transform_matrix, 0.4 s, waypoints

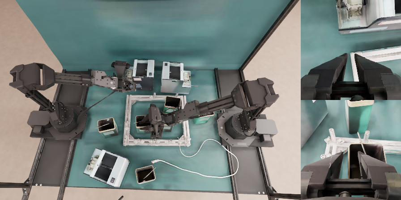R -37 52 128, -8 84 -54, 100 10 0, 24. L 192 161 115, 44 -9 -89, -11 -99 5, 11. Camera -315 4 979, 45 1 -89, 4 -100 1
right matrix: -0.050 0.995 -0.082 -0.037 0.533 0.096 0.841 0.052 0.845 -0.001 -0.535 0.128; gripper: 0.024
left matrix: 0.894 -0.105 0.437 0.192 -0.071 -0.993 -0.094 0.161 0.443 0.053 -0.895 0.115; gripper: 0.011

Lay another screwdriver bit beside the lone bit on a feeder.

right matrix: -0.055 0.994 -0.089 -0.042 0.555 0.105 0.825 0.049 0.830 -0.004 -0.558 0.118
left matrix: 0.942 -0.226 0.247 0.144 -0.197 -0.971 -0.137 0.137 0.271 0.080 -0.959 0.134; gripper: 0.019
